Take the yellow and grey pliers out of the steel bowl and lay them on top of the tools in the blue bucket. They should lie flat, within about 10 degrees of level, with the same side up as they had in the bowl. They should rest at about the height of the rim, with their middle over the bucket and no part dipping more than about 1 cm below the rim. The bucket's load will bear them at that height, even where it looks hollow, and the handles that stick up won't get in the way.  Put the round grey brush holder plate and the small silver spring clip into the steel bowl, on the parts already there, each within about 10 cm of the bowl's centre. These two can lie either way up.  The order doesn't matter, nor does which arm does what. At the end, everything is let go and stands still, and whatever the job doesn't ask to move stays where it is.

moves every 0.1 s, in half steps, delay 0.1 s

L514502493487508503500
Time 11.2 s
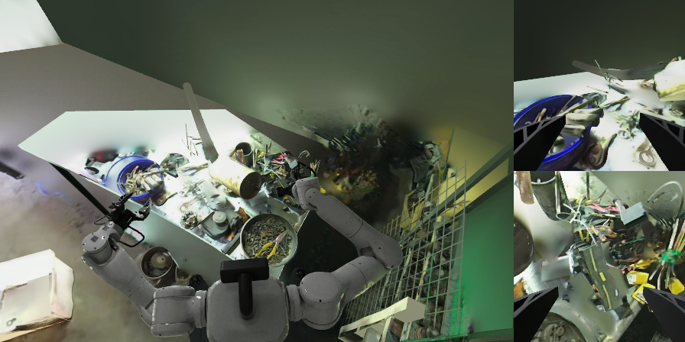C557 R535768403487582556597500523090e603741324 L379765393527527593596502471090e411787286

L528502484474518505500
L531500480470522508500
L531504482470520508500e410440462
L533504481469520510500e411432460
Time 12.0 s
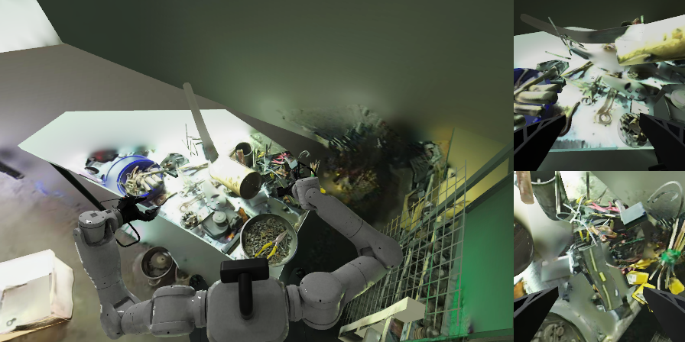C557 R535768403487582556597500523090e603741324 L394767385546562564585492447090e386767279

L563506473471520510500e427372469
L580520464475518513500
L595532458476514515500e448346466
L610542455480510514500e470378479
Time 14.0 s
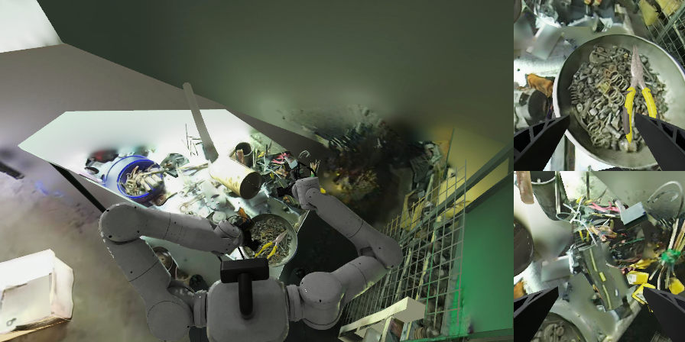C557 R535768403487582556597500523090e603741324 L497787356533588534574498433081e409683329

L580520471497506505500
L560516480499504504500
L547514482499504504500
L525508489
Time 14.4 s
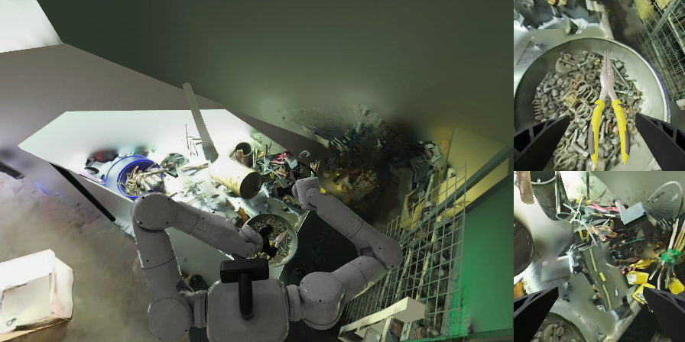C557 R535768403487582556597500523090e603741324 L512790351531589532572500431081e426684338

L510504494
hold
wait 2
L503520503
L505538507
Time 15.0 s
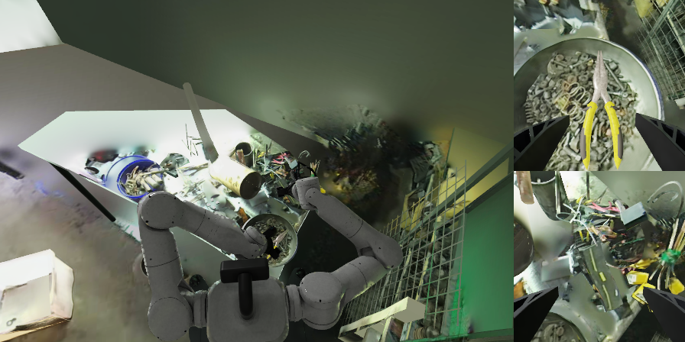C557 R535768403487582556597500523090e603741324 L514791351531589532572500430081e430685339

L503554505
L505558505498498502500
L505552503
L506544501
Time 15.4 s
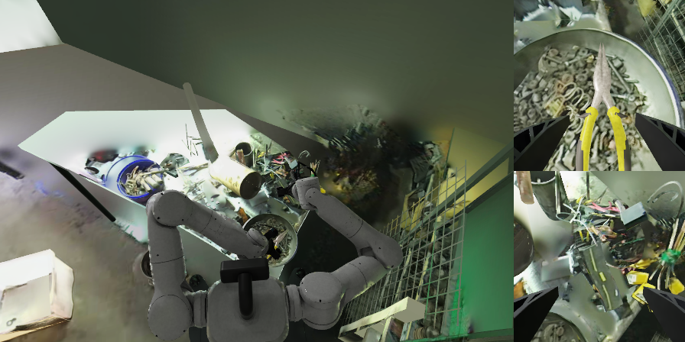C557 R535768403487582556597500523090e603741324 L515800353530590532572500431081e435691343

L504534501
L502528500
L500516500
L498510500
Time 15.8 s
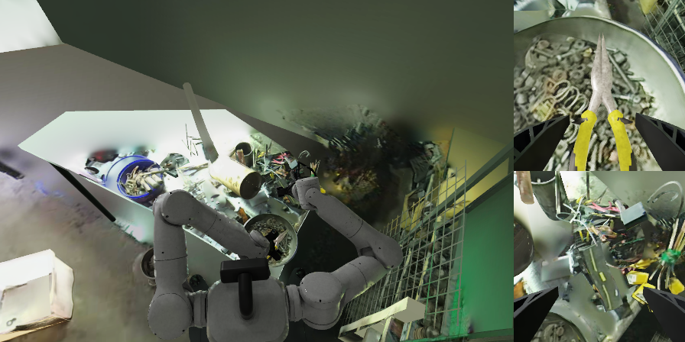C557 R535768403487582556597500523090e603741324 L516807353530590532573500431081e438695345

L500504500500500500460
L500504500500500500460
L500502498500500500460
L498502500500500500460
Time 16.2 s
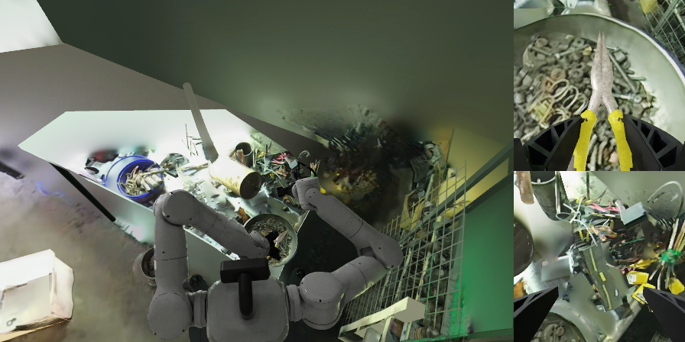C557 R535768403487582556597500523090e603741324 L516807353530590532573500431049e438695345

L498502500500500500460
L498502500500500500460
L495480495
L492456492
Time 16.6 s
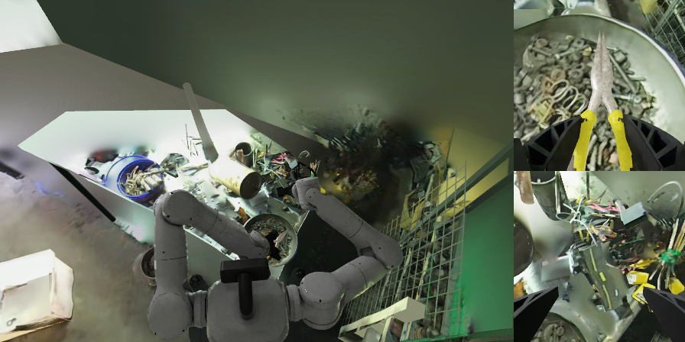C557 R535768403487582556597500523090e603741324 L516807353530590532573500431049e437694345

L492436490
L493430496
L498454502
L503480507
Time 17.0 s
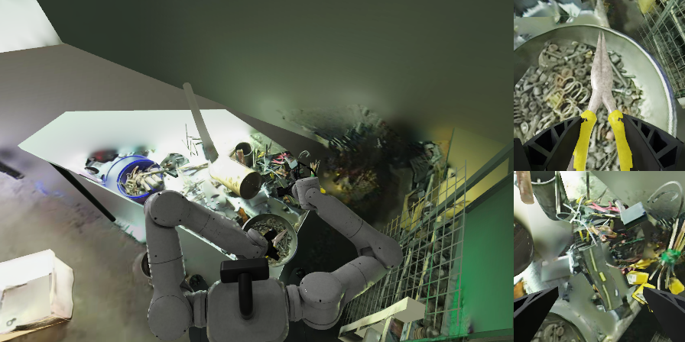C557 R535768403487582556597500523090e603741324 L514797351530590531572500431049e433689342

L501494504
L502494502
L502494502
L501494504
L502496502
hold
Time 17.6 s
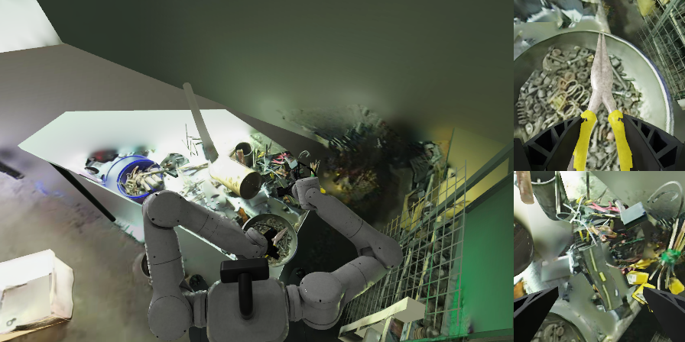C557 R535768403487582556597500523090e603741324 L514796351530590532573500431049e431688341

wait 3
L477496511498496502490
L453490520498492502490
L423484532498486502490
L406482537496482501490
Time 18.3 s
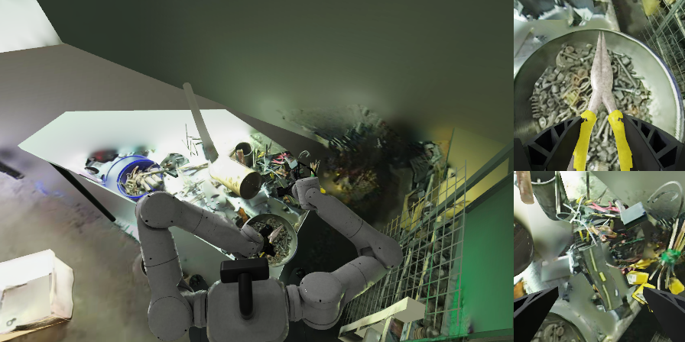C557 R535768403487582556597500523090e603741324 L508794354528590532575500434049e426686338

L398478545496480501490
L395478547496480501490
L395476547498478502490
L396476545498478502490
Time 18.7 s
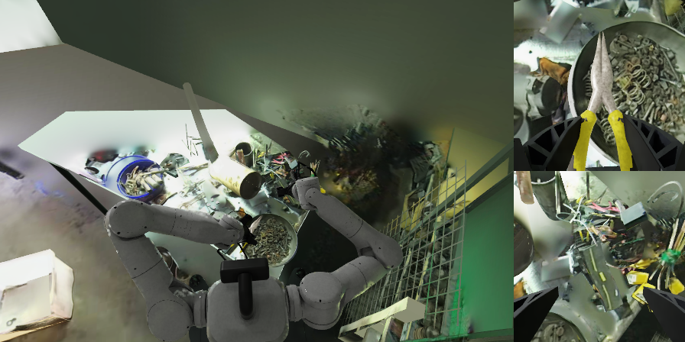C557 R535768403487582556597500523090e603741324 L484790363521592532584499446049e406684328

L398476545498480502490
L397476547496478501490
L395476547496478501490
L395478547498478502490
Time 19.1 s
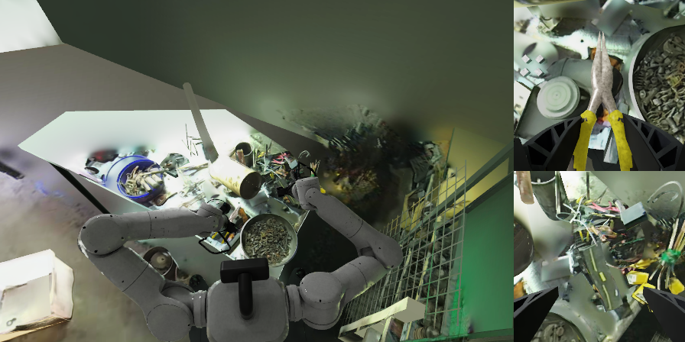C557 R535768403487582556597500523090e603741324 L466786370516594531590499456049e394685317

L397480549500478500490
L399482549500480500490
L397486549500480500490
L399488551500478500490
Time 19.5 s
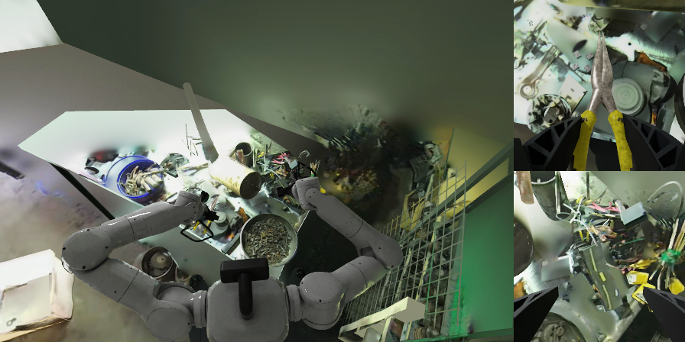C557 R535768403487582556597500523090e603741324 L445782380510594532595500469049e386688308

L399490551500478500490
L398492553500480500490
L398496553502480500490
L400500554502480500490e502500502
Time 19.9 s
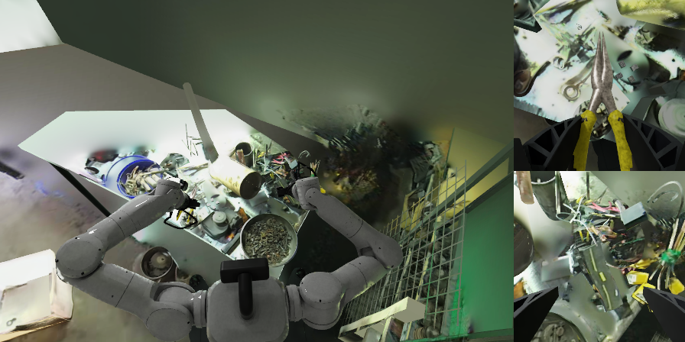C557 R535768403487582556597500523090e603741324 L424779391505594534599501483049e382691304

L400506552502480500490e506496510
L398504555503480503490
L402508556504480501490
L402512554502480500490
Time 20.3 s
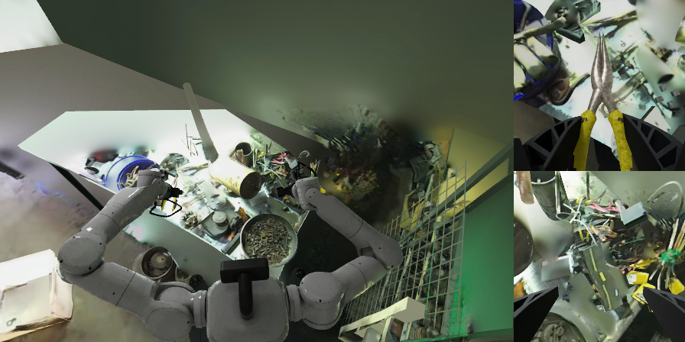C557 R535768403487582556597500523090e603741324 L404779403500593537600501498049e383692306

L404510556502480500490
L405510557504480501490e523502544
L405512557503480503490e526506549
L402512554503482503490
